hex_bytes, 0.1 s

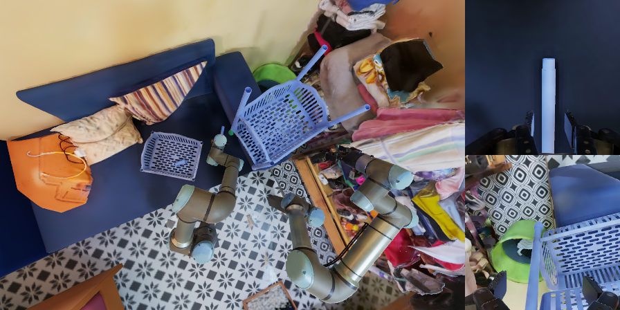R 604 755 148, -11 87 49, -97 1 -24, 88. L 52 1247 273, 3 99 16, -98 0 19, 39. Camera 1334, 12 98 14, 99 -12 0

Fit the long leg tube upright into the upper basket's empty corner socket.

8008008008008008000008018048B38008008008C7
